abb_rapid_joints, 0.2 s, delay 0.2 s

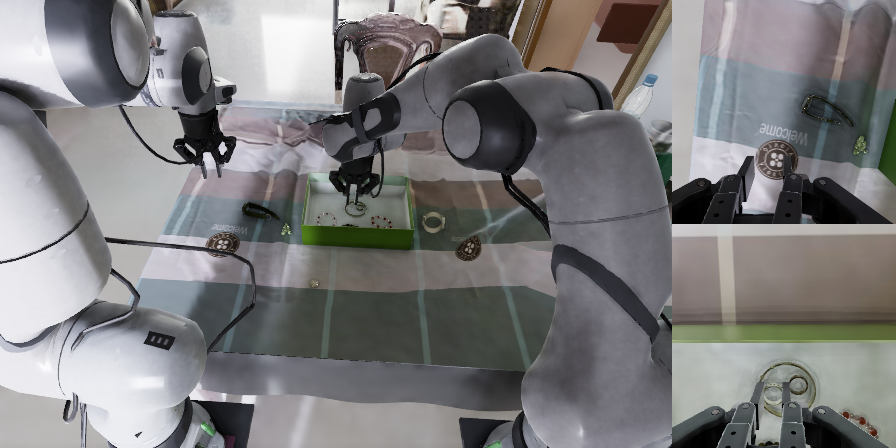R joints 21 44 6 -91 -4 135 27, 626 11 35, 0 3 -100, 0 -100 -3, 19. L joints -4 6 9 -127 -1 132 -6, 538 345 179, 0 0 -100, 16 -99 0, 30. Camera -214 24 800, 70 2 -72, 6 -100 2
T_ROB_R: MoveAbsJ [21.0,44.3,6.3,-90.6,-3.6,134.9,27.4], vmax, fine, tool0;
T_ROB_R: g_MoveTo 18.8;
T_ROB_L: MoveAbsJ [-4.2,6.3,8.5,-126.8,-0.7,132.5,-5.7], vmax, fine, tool0;
T_ROB_L: g_MoveTo 29.7;

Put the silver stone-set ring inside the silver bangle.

T_ROB_R: MoveAbsJ [22.2,45.5,5.3,-89.4,-4.7,134.4,28.7], vmax, fine, tool0;
T_ROB_R: g_MoveTo 0.3;
T_ROB_L: g_MoveTo 30.1;
